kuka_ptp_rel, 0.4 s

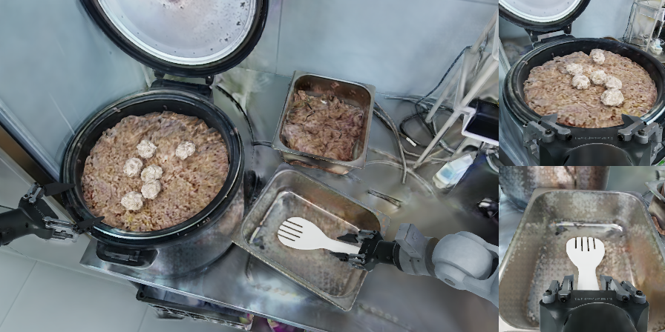R joints -146 -12 72 117 60 -12 -13, 384 -188 75, 36 58 -73, 85 -53 0, 43. L joints 152 -21 -114 -113 -63 26 46, 418 346 292, 58 -58 -57, -70 -71 0, 102. Camera 95 34 951, 51 -1 -86, -2 -100 0

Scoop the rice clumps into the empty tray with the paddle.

R: PTP_REL {A1 -0.48, A2 0.17, A3 -0.38, A4 -0.43, A5 -0.52, A6 0.81, A7 -0.07}
R: GRIP(38.9)
L: PTP_REL {A1 0.31, A2 0.00, A3 1.04, A4 0.07, A5 0.18, A6 -1.19, A7 -0.57}
